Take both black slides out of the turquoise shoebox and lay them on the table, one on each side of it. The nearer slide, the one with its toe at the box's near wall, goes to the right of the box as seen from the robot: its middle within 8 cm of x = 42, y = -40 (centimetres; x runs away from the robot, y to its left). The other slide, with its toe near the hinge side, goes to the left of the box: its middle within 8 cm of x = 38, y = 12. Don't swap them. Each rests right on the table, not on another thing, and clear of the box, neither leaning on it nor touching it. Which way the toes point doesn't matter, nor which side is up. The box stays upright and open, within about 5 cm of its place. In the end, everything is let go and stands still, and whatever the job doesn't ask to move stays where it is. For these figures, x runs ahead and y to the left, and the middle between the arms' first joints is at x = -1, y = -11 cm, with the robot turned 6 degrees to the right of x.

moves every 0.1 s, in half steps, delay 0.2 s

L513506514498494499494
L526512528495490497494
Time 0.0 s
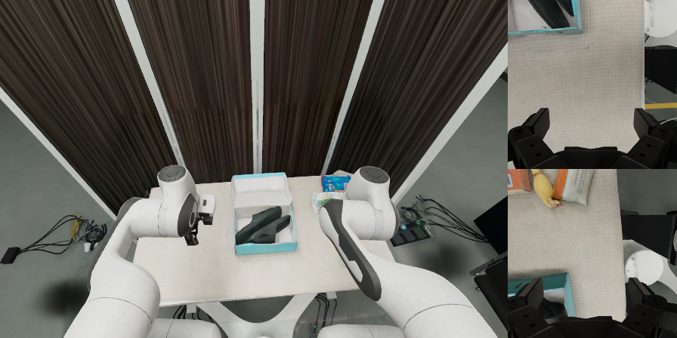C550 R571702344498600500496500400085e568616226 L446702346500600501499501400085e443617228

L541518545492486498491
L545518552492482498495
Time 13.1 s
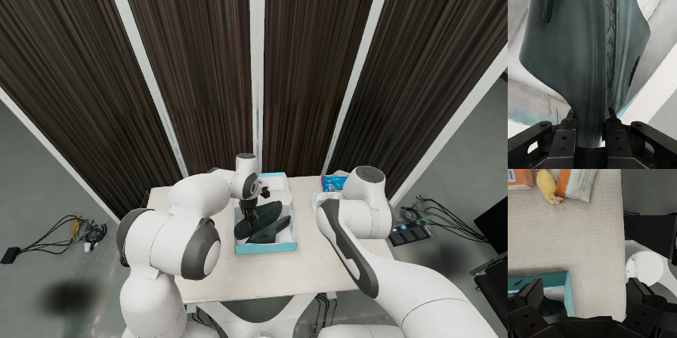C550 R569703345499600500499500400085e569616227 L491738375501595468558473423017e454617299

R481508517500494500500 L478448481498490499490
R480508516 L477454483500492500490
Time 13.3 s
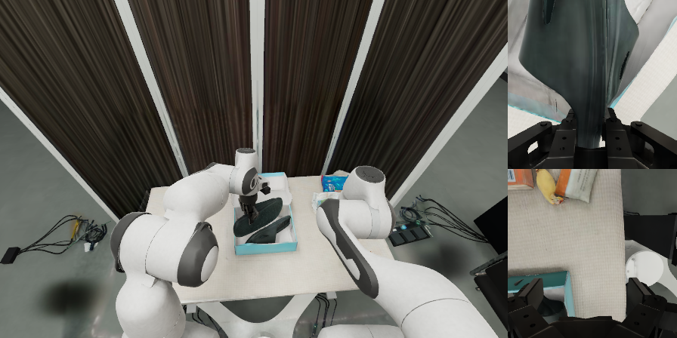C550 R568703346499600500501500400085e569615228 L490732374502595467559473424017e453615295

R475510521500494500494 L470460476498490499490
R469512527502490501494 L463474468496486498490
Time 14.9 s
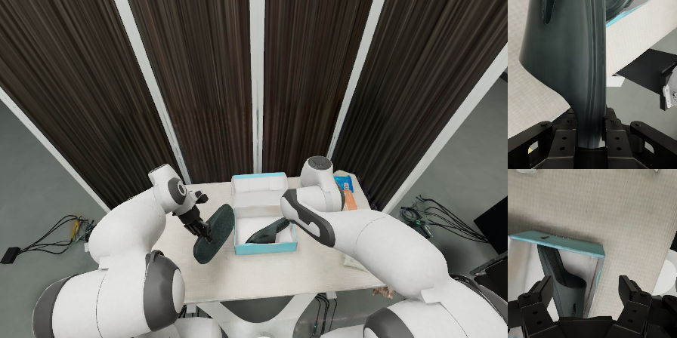C550 R541718370497600501532502405063e567609262 L448725346545581462579444475017e441609272

R465526531502488501495 L466554483494486483490
R468526530503488499500 L469560485494488483490
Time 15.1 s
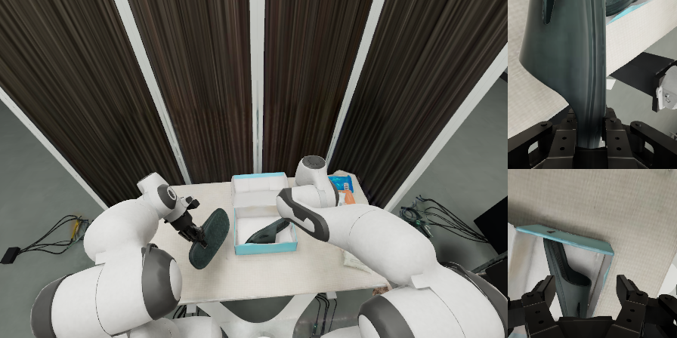C550 R537722374497600501537502407059e565609268 L443731343554576463576437483017e438610276

R469530527503488499495 L477564492496490486490
R468530528501490498500 L481564497496492486490
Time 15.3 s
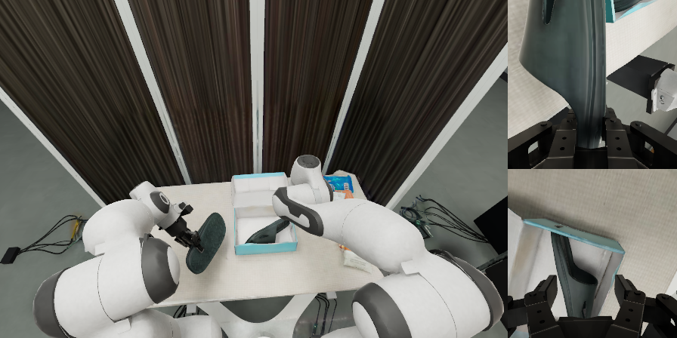C550 R533725377497600502541503409056e564610273 L440738341560571463573433488017e436611282

R472534526500490500495 L490560501498494487490
R477530521500490500500 L494554503499498490490
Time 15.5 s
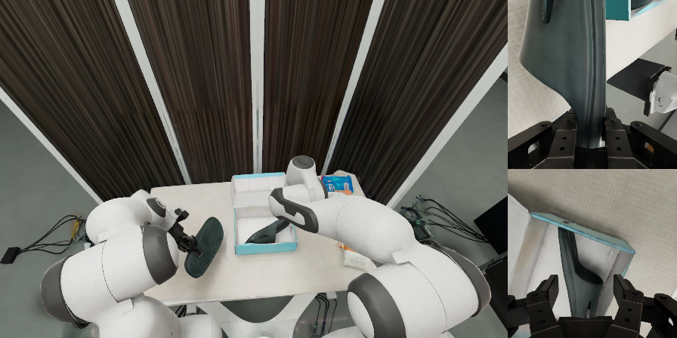C550 R531727379497600502544504410054e563610276 L439743340563569464571430490017e435613288

R485522515502492501500 L497538505498500495490
R488518509503494499500 L502526505500500496490
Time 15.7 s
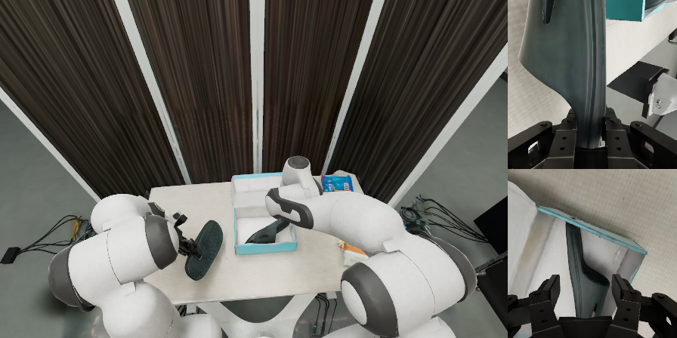C550 R529731382496600502547503412051e563611281 L438749340566566464568427492017e433615294

R489518508501494498500 L499524506
R489520508501494498500 L501526503499498497490
